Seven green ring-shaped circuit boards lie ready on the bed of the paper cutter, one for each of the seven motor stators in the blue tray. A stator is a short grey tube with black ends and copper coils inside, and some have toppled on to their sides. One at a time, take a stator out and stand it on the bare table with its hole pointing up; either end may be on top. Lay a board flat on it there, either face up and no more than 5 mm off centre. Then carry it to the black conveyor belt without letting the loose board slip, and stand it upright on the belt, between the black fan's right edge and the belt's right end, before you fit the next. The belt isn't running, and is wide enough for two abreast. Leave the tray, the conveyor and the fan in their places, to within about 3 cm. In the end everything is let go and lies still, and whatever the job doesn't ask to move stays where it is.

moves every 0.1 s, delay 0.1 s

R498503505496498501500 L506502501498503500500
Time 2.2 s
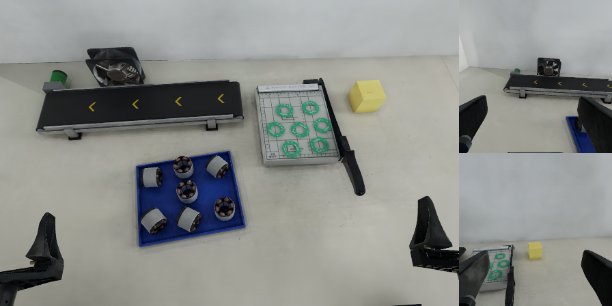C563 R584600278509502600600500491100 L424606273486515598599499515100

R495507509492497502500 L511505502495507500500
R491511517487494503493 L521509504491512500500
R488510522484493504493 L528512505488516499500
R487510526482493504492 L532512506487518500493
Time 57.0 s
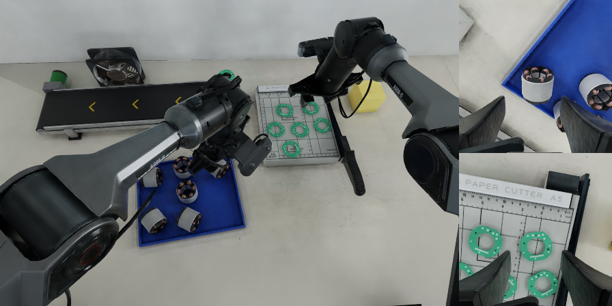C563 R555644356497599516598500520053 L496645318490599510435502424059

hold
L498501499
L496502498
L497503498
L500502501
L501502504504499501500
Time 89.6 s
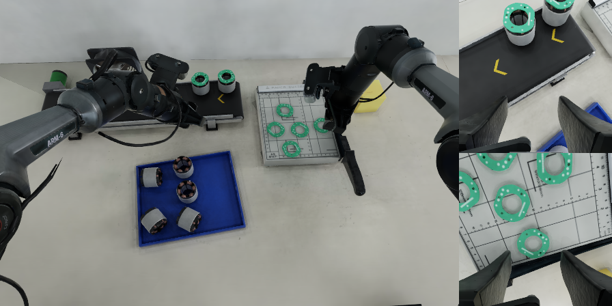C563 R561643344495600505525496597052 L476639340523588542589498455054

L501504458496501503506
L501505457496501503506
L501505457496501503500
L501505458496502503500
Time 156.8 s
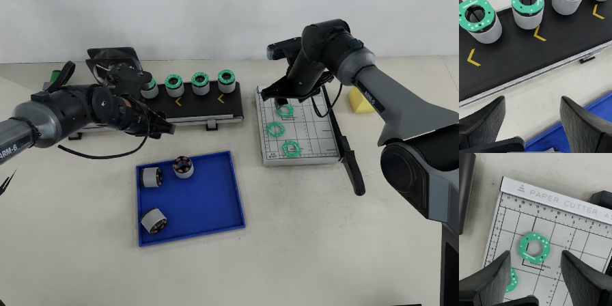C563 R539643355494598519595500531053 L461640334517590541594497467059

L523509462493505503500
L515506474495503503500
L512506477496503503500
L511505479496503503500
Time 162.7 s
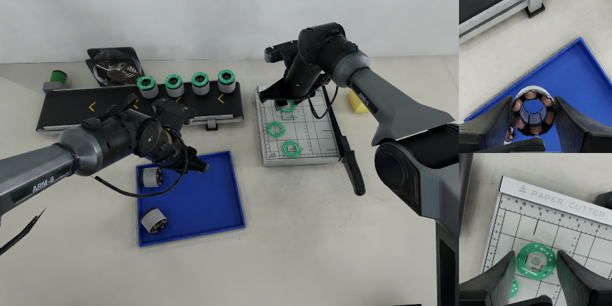C563 R538646356494598518595500532043 L476645316513596526590499457044

R500488503 L501491502
R500493502502500500490 L500494501
R501497501 L500497500
R501499501500500500504
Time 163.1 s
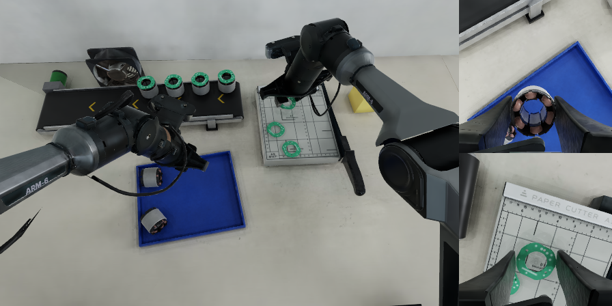C563 R537643356493598520595500532043 L476642317514595528590499457044

hold
R500500500500500500490
L506501494500502500500
R501500500500500500504 L511502489500504500500
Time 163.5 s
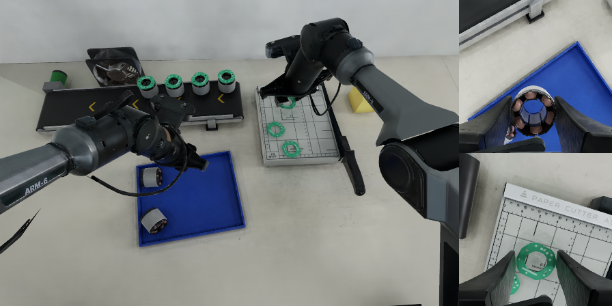C563 R537643356493598520595500532043 L477642317514595528590499457044

L520504479500508500500
R500500500500500500490 L526506472499510500500
L529507469500511500500
R500500500500500500504 L530507469500512500500
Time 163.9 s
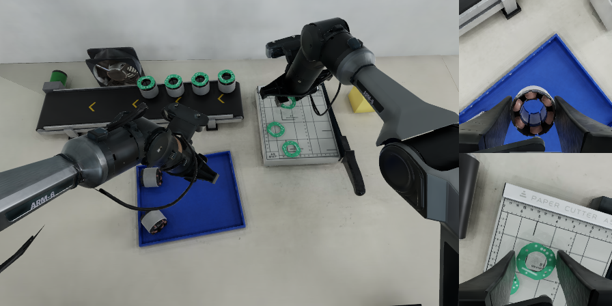C563 R538643356493598520595500532043 L483643310516595526586499449044

L530507469500512500500
R500500500500500500490 L530507469500513500500
L522505477501509500500
R500500500500500500504 L522505477501509500500
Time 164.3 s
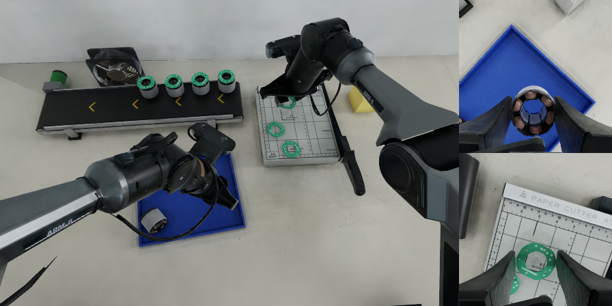C563 R538643356493598520595500532043 L495644299520595523577499436044

L524506475501510499500
R500500500500500500490 L528507471500512499500
L522506477500509500500
R500500500500500500504 L522507476500510500500
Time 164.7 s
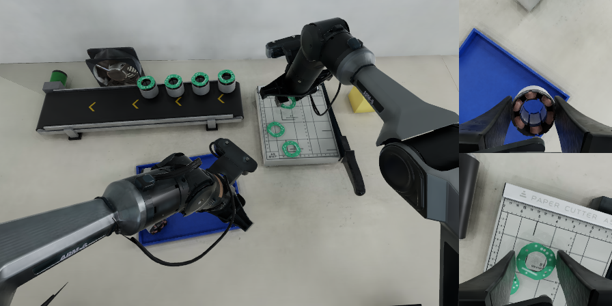C563 R538643356493598520595500532043 L502645293522595522570500429044

L524508474500511500500
R500500500500500500490 L529509470500512500500
L522509477499509500500
R500500500500500500504 L524509478500509500500
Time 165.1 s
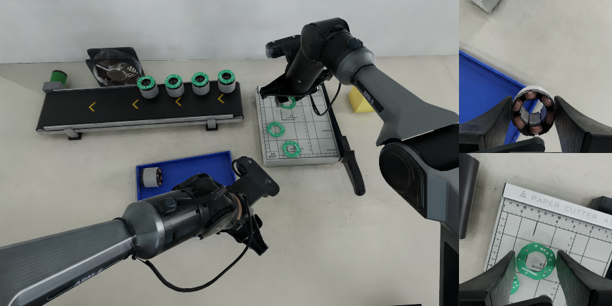C563 R538643356493598520595500532043 L511645284525595519561499421044

L527509476500510500500
R500500500500500500490 L531509472500512500500
L524508479500509500500
R500500500500500500504 L523510479500508500500
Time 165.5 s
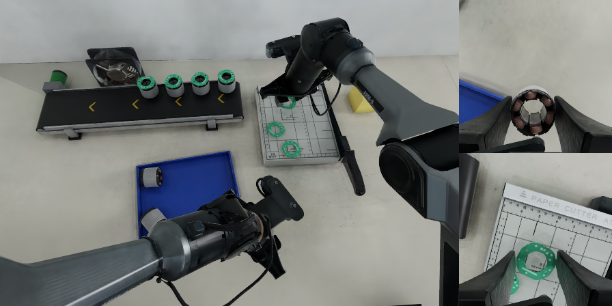C563 R538643356493598520595500532043 L519647276527595516552499415044

L525512476500509500500
R500500500500500500490 L523512477500509500500
L519517482500507500500
R500500500500500500504 L514522488500505500500
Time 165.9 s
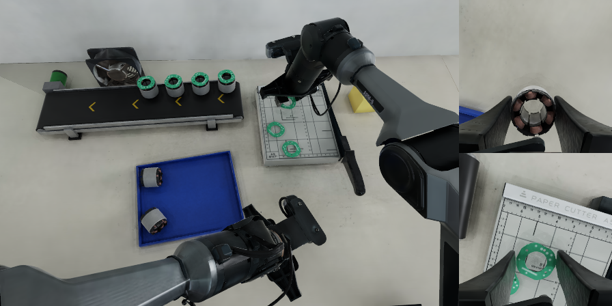C563 R538643356493598520595500532043 L527649269528595513544499410044

L509522494
R500500500500500500490 L505519497
L503515500
R500500500500500500504 L502513500
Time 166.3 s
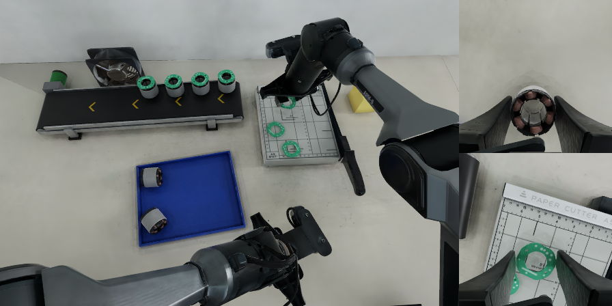C563 R538643356493598520595500532043 L529655267528595512541499409044

L500511500
R500500500500500500490 L499509500
R499500493500501500490 L499507499
R499500486499502500504 L498507499
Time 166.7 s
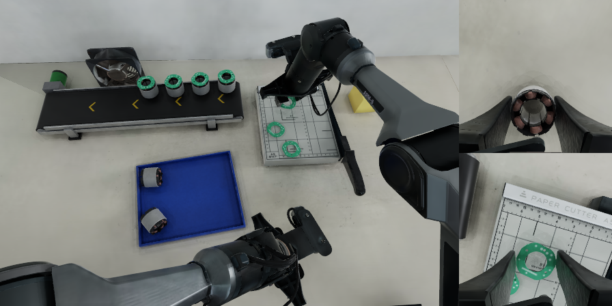C563 R538643356493598520595500532043 L530656267529595512541499409044

R497500474499504500500 L498507499500500501515
R494500464499505500490 L498506499500500501515
R493500466500505500490 L498505499500500501508
R492500465500504500504 L496501498500500501500
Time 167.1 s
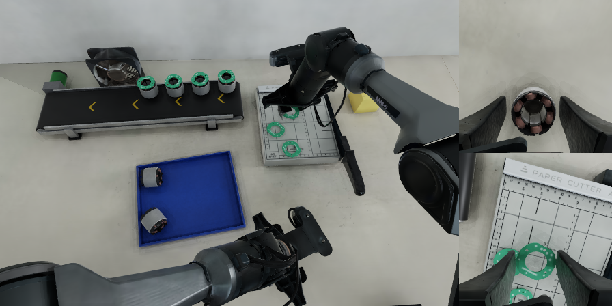C563 R538642346494598519596501527043 L531656267530595513541500409058

R494501463500505499500 L494495497500500500500
R495501460499505499490 L494490497
R495501458499504499490 L488482495501500496500
R494501457500504500504 L482476493502500493500
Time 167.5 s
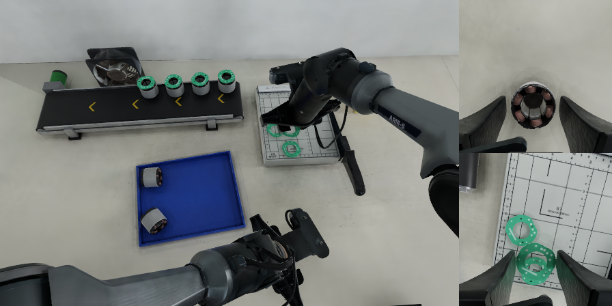C563 R537642332495598518598501522043 L528655266530595513541500409058

R494501457500504500500 L478475491503500492500
R494501458500503499490 L473483490503500491500
R494501458 L468490488503499490500
R495502458500502499504 L464497487503499490500
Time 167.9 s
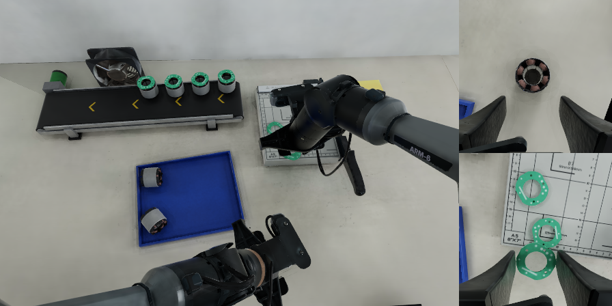C563 R536641319496598517598501518043 L521649262537592516540499408058

R495502457 L464498487503499490500
R495502457499501500490 L465498488504499490500
R496502457 L467497488504499490500
R496502457499499499504 L475497492504500492500
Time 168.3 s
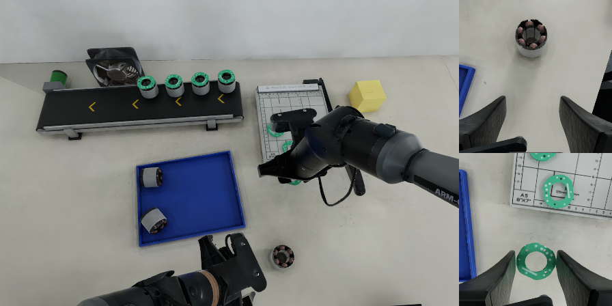C563 R535641303496599517599501517043 L506650256547586520540499408058

R496502456 L482497495503500494500
R496502456500498499490 L487496497502499495500
R496502456500497499490 L493496499501499496500
R496502457500496499504 L497497500
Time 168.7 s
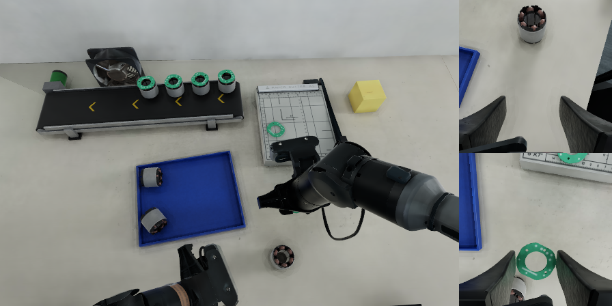C563 R534641290497599516598500519043 L501649254551583522540500408058

R496502458500496499500 L499498501
R498502472500497499490 L500498502
R499502475500497499490 L499498502
R499502476500496499504 L499498501
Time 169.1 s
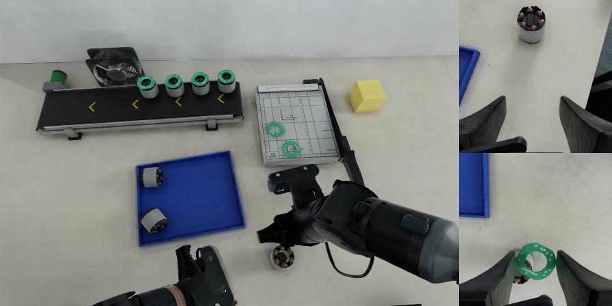C563 R533640277496599516597500523043 L501649253552583522539499408058

R499503476500496499500 L499498501
R499503479500496499490
R500502483500497499490
R500502486500498499504
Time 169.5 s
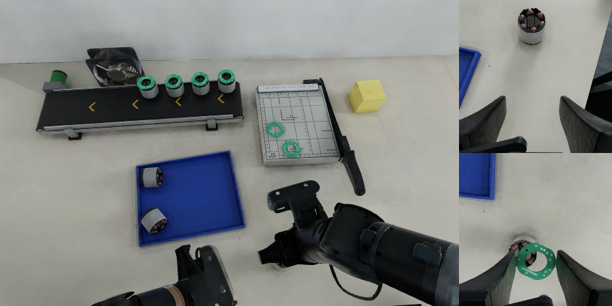C563 R533640271495599516596500527043 L501648254553582522540499408058

R501502491
R501503492500498498490
R502503491
R502502490500497498504
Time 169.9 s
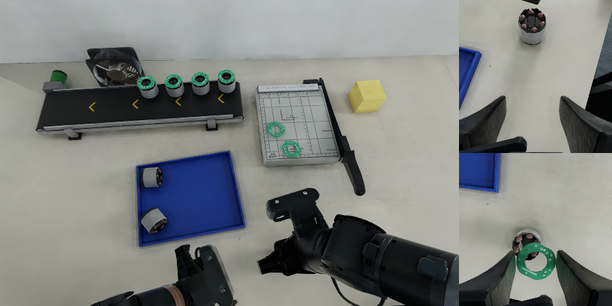C563 R532640268495599516596500529043 L501648254553582522540499408058

R502502489
R502502490500498498490
R503503493
R504503496499499498504
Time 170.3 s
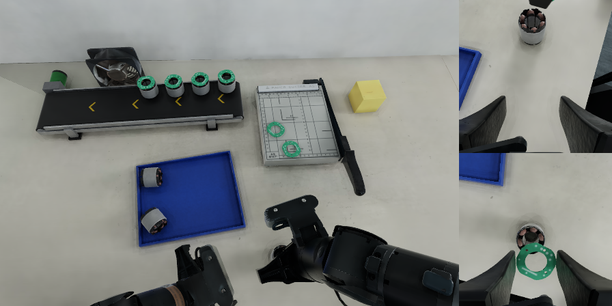C563 R532640265494599516595501531043 L501648254553582522540499408058

R504503497
R504503498500499498490
R504503497
R503502498500500498504
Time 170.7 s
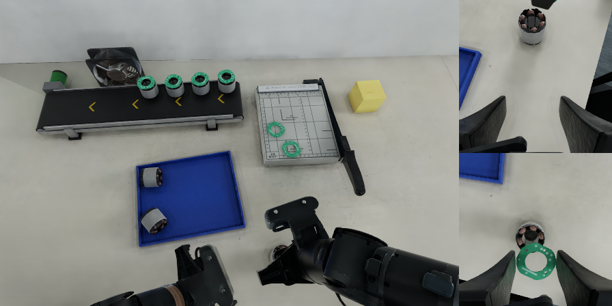C563 R532641265495599516595500531043 L501648254553582522540499408058

R502501499
R501501499500500499490
R501500500
R501500500500500500504
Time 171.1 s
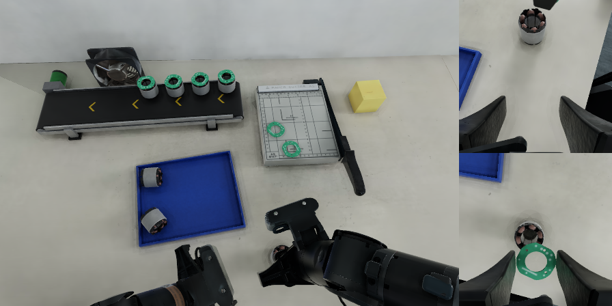C563 R533641265495599516595500531043 L501648254553582522540499408058

R497505503
R494510507500500500490
R492514509
R488516511500500501504
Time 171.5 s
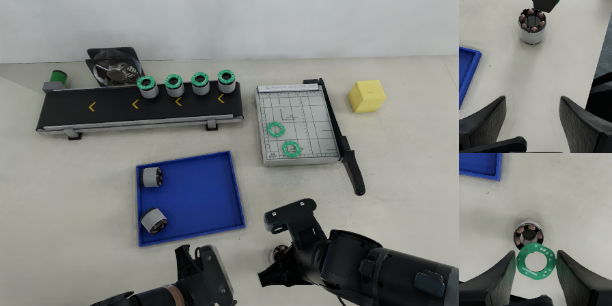C563 R532642265497599516595498532043 L501648254552582522540499408058

R489512511
R490508509501500502490
R492505507
R494505506501500502504
